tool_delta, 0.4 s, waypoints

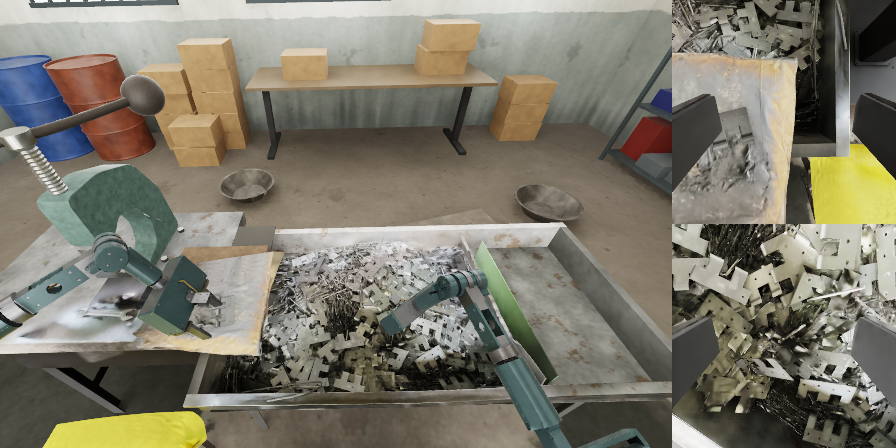R 156 753 440, -22 93 29, 80 0 60, 80. L -320 643 382, 40 92 0, 0 0 -100, 80. Base. Camera 957, -1 66 75, 100 2 0

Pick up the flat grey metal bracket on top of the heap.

R500500500500500500500 L500500500 B520498500
